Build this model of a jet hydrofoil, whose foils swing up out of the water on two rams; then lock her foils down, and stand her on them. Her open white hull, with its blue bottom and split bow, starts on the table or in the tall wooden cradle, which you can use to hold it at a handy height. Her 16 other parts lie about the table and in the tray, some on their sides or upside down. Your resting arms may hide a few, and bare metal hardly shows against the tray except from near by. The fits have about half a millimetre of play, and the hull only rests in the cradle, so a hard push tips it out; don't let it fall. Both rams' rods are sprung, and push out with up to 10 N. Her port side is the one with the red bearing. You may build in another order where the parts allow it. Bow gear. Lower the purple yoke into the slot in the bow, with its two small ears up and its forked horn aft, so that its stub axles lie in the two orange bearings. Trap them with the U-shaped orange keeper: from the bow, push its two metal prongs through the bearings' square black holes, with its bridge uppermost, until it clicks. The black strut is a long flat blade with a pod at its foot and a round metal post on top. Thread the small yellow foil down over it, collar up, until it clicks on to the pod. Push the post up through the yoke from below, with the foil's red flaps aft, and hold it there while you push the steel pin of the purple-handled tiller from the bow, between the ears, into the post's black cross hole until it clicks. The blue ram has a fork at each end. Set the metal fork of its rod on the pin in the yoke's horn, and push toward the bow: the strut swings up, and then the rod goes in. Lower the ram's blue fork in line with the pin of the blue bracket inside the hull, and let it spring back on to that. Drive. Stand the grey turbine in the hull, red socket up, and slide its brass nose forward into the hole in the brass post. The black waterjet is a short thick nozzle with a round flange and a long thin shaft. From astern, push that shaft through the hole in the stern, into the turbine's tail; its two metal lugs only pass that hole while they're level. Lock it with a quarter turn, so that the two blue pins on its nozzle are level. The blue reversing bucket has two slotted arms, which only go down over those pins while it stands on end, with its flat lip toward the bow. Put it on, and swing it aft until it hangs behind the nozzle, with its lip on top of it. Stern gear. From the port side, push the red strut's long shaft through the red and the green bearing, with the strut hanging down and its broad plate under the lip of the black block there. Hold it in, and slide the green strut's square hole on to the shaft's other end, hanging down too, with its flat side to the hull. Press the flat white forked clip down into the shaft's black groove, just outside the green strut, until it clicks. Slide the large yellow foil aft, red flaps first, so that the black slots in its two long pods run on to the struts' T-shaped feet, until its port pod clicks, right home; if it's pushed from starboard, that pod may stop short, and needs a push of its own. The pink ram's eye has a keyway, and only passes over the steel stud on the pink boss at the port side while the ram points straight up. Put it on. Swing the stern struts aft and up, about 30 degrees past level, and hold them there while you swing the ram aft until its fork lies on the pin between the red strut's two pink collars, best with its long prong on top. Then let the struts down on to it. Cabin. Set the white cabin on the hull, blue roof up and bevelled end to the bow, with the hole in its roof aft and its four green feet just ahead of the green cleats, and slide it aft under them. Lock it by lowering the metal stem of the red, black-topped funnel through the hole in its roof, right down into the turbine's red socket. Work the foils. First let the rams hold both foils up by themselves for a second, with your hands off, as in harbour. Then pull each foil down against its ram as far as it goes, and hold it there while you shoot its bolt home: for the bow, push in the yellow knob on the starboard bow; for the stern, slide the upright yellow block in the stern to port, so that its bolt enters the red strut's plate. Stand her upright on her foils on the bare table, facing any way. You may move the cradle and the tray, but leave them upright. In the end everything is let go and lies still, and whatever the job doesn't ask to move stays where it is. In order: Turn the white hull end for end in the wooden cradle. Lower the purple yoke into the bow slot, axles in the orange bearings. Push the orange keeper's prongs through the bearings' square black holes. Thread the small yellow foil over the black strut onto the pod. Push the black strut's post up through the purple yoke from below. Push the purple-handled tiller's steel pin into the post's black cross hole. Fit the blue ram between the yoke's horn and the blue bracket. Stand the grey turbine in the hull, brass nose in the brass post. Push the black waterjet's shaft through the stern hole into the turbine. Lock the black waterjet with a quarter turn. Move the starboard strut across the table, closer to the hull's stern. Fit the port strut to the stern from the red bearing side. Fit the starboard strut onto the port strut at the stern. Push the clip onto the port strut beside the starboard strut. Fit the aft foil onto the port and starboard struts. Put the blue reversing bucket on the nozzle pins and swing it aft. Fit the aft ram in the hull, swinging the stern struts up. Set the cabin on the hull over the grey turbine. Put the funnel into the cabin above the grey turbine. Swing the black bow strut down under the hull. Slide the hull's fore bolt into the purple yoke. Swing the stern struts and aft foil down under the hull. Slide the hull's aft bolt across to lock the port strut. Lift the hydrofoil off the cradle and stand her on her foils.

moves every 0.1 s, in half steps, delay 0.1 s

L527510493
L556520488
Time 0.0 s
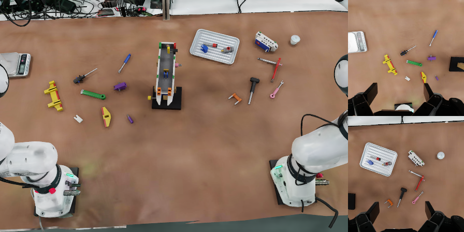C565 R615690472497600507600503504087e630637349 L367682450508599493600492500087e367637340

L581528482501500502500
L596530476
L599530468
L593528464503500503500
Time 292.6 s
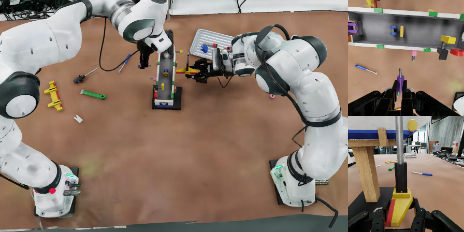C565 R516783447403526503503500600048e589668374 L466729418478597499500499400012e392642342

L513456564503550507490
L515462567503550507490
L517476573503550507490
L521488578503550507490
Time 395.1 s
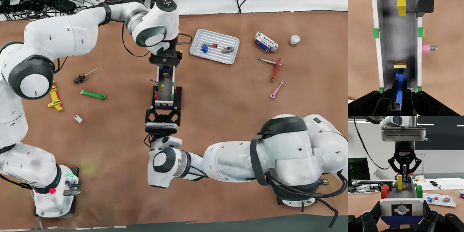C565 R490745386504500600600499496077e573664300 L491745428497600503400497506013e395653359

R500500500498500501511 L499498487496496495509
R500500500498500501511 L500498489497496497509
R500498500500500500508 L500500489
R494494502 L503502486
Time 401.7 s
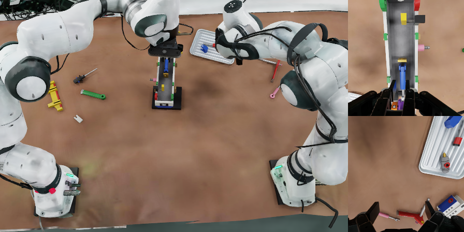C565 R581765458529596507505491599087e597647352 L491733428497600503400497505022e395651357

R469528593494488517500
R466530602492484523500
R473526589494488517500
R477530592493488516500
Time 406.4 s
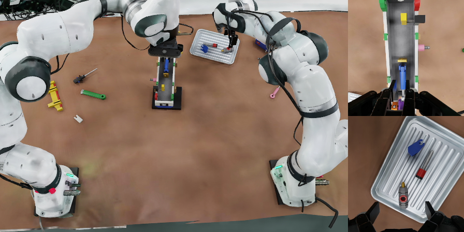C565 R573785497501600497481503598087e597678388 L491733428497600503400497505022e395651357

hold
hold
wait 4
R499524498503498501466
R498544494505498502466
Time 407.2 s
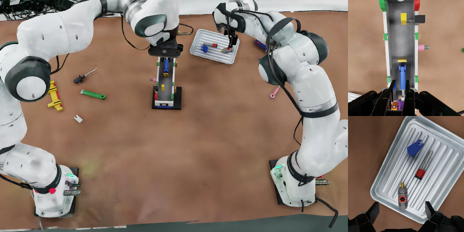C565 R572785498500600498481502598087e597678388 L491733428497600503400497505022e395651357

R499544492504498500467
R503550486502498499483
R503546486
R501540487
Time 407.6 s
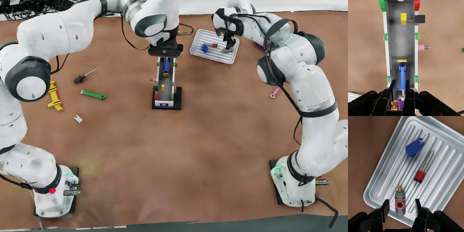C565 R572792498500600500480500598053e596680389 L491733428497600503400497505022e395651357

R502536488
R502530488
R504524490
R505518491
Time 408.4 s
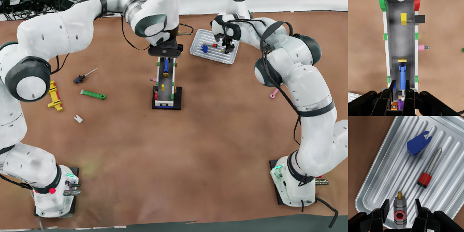C565 R572800498500600500480500598053e595684390 L491733428497600503400497505022e395651357

R501508493
R501502493
R502498495
R502498495
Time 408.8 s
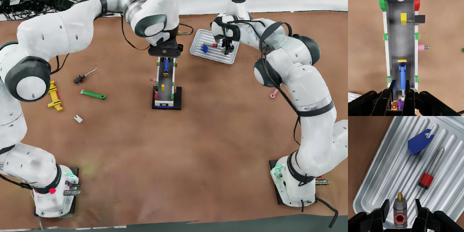C565 R572802497500600500480500598053e595685390 L491733428497600503400497505022e395651357

R501498493
R501498493
R501498493
R501498493
R501498493
R501498493
R501498493
R501498493
R501498493
R500496494
R500494496
R498494496
R498494496
R498494496
R498494496
R498494496
R498494496
R500494496
R500494496
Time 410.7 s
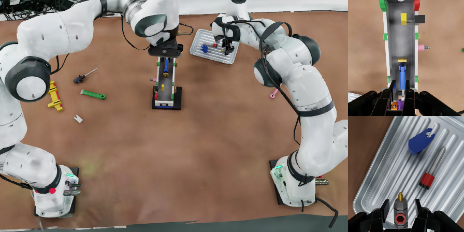C565 R572802497500600500480500598053e595685390 L491733428497600503400497505022e395651357

R500496496
hold
R499500498501500502460
R499500498500500500460
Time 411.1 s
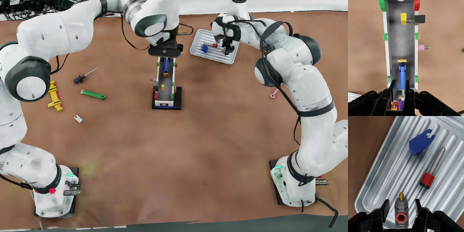C565 R572801497499600500480500598053e596684390 L491733428497600503400497505022e395651357

R500500500500500500460
R500500500500500500462
R500500500502500499473
R500500500502500499473
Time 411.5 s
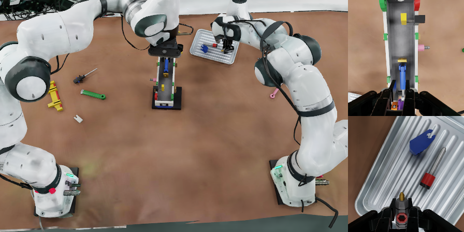C565 R572801497499600500480500598026e596684390 L491733428497600503400497505022e395651357

R500500500500500500473
hold
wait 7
R500492500 L504496488514508507500
R500486500 L510492477525516514500
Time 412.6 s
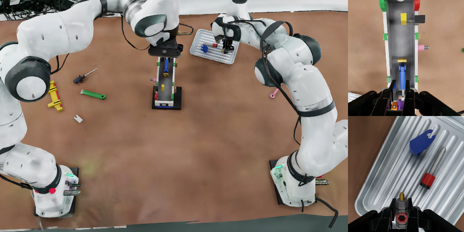C565 R572801497499600500480500598026e596684390 L491733428497600503400497506022e395651356

R500468500 L515488468536522520500
R502454499 L520484464543526521500
R500428496 L519484468544522519500
R500410494499502498490 L516488476541520516500
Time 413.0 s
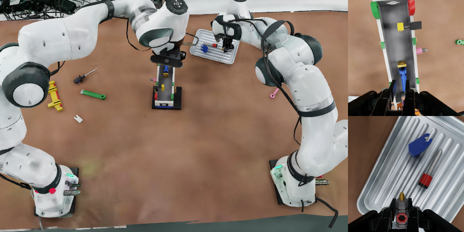C565 R571798497498600500480499598026e596682389 L493731422489598517402486516022e397648352

R500400489 L513490484538516513500
R487408469500512496490 L513492490535516512500
R475424450500522494490 L516492491535516512500
R465438434499530492490 L520492490535516512500
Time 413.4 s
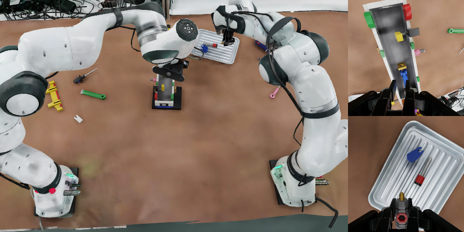C565 R568784496496600501481499598026e596675386 L494729418483592534406474522022e398645345

R457448427499534492490 L520490485534516510500
R457450427499536492490 L521490483534518510500
R462450427499538492490 L519488484534518510500
R481464449501528491490 L515490490526512507500
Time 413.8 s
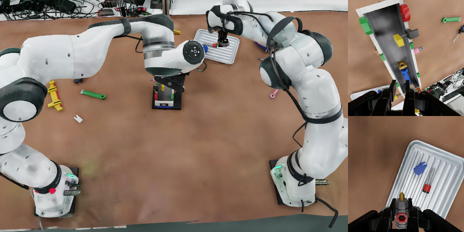C565 R559776487496600500495500600026e594668378 L496729415480585548411464526022e399644342

R484462450501528491490 L517488489526512507500
R481460449501532491490 L517488489527514508500
R473454444501536491490 L518486486530516509500
R482462456501528491490 L516490487525512507500
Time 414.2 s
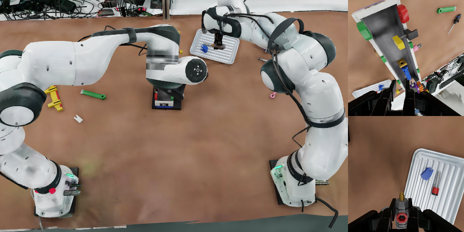C565 R553772479496600500509501600026e592663372 L498728412479578559415456529022e400643339

R479458453501528491490e506466463 L517488482526512507500
R477456449501530491490e508464462 L517484484529514508500
R470450443501534491490 L518484482532516509500
R478460457501526493490 L517486484525512507500
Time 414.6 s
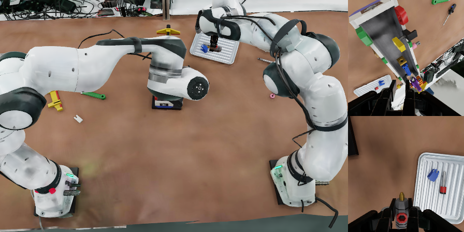C565 R546766471497600499521502598026e592659367 L499727410479570568420448529022e401643337

R472458453503526492490 L518488482525512507500
R471456451503530492490 L518484482527514508500
R467452446503536492490 L522484480532518509500
R480460461503528492490 L521488483524514505500
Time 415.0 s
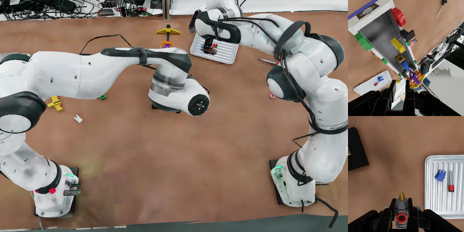C565 R539761464496600499533502594026e592655362 L500725407480562576425440528022e402643335

R477456460503528492490 L521490478526514505500
R476454458503530492490 L522486480526516507500
R469450450503536492490 L523484478531518507500
R480460463503528492490 L522488480523514504500
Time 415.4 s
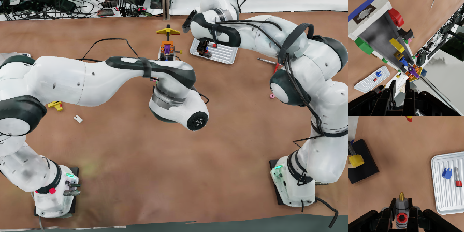C565 R533756456496600498545503589026e592652358 L501724404482552584431433527022e403643333

R477458460503528492490 L523488478524516505500
R474456459505530491490 L525486477526518507500
R469450455505536491490 L527486476529520508500
R477458466505528491490 L523492478523516504500
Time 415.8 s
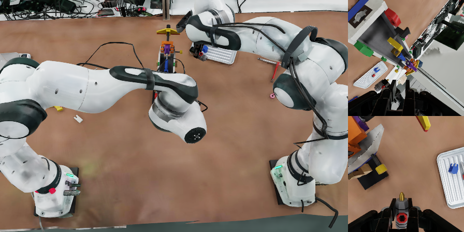C565 R526750448497600498556504583026e593650354 L502723402485542590436426524022e404643332

R474456463505528491490 L526492474524516505500
R474452463505530491490 L529490475526518507500
R466448458505536491490 L532490472529520508500
R475456471506528493490 L529496475521518504500
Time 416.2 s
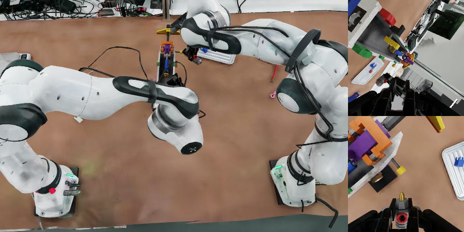C565 R520745440497600497566504575026e593648350 L503721399489531594443420519022e405643330

R471452471506528493490 L533500474521518504500
R468450470508532493490 L533498474524520505500
R460444465507536491490 L535496470527522508500
R469452478507528491490 L533502474521518504500
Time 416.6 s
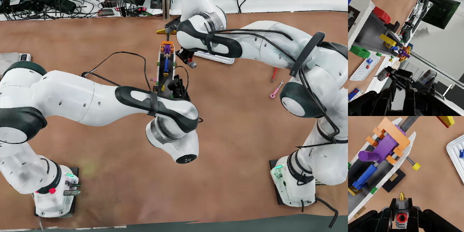C565 R514740432497600497575505566026e594646347 L504719396494520598448415514022e405643329

R466450475508528493490 L530508479513512501500
R464448476508532493490 L529510486507510497500
R459444467508536493490 L529508492504508494500
R470454480510528492490 L529510492502508495500
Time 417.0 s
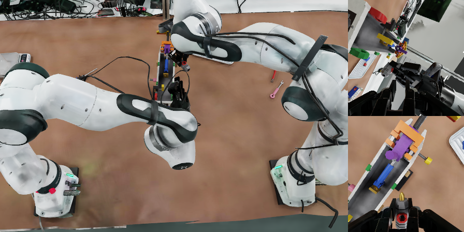C565 R507735425497600496582505556026e593646344 L505718394497514599452413511022e406643328

R466452475510530492490 L529510492502508495500
R463450472510532492490 L529510491502508495500
R456444466508538493490 L529510491502508495500
R466452481508528493490 L529510491502508495500
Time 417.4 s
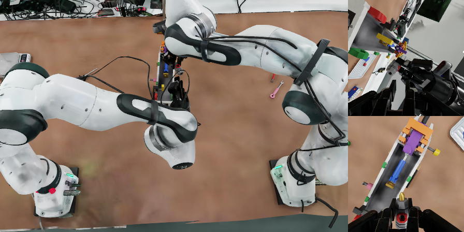C565 R501730417497600496589504546026e593646342 L504718394497514599452413510022e406643328

R463456478510530492490 L529510491502508495500
R462464481510530492490 L529510491502508495500
R459468480510532492490 L527512491500506496500
R466476490510526492490e478514500 L519512494
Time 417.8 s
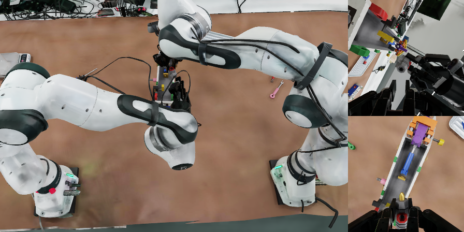C565 R495724410497600496594504535026e592646340 L506718394499512599451413510022e406643328

R476498504510520492490e478514505 L514508498
R485518517510514494490 L510502503
R491528525510512494490 L510498503
R492532529510512494490 L510498503
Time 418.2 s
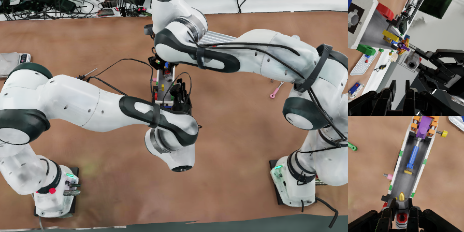C565 R492723405498600496596503529026e591646339 L507720393500512599451414511022e407644329

R491526530511512495490 L510498503
R490524528511510495490 L510498503
R490522528512508497490 L510498503
R490522528510508498490 L507498501
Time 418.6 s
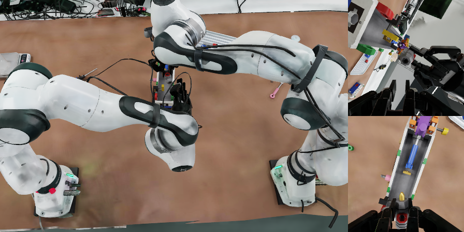C565 R492727405499600496596502528026e590647340 L507720393500512599451414511022e407644329

R492524529510508498490 L507500501
R492520529510508498490 L504502500
R492516527510508498490 L504504500
R490510528510508498490 L502504499
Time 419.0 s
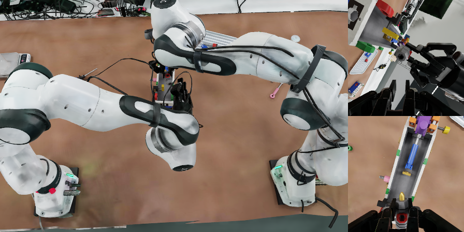C565 R492729406499600496596502528026e590647340 L508719393500513599450414511022e408644329

R490506528510508498490
R490504528510508498490
R490504528510508498490
R490504528510508498490
R491504525509506496490
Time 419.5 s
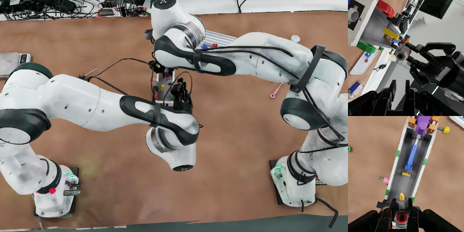C565 R492729406499600497596502527026e590647340 L508719393500513599450414511022e408644329

R490504519507504497490
R492500512
R493498509
R494496507
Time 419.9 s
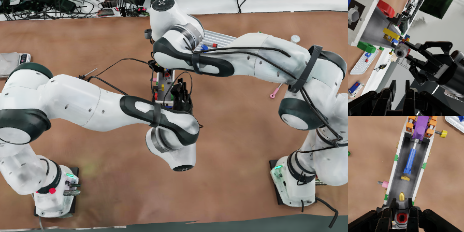C565 R492731408500600499597500525026e589647340 L508720393500513599450414511022e408644329

R494494507
R494496507
R494496507
R496498506
R496498506
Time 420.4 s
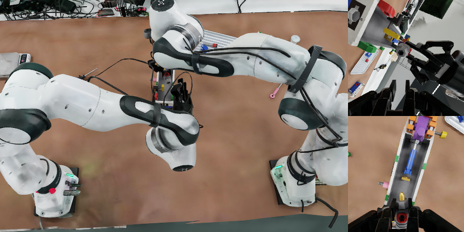C565 R491730408500600500597500525026e589648340 L508720393500513599450414511022e408644329

R498498505
R498498505
R497498503
R497498503
R497498503
R497498503
R498498505
R497498503
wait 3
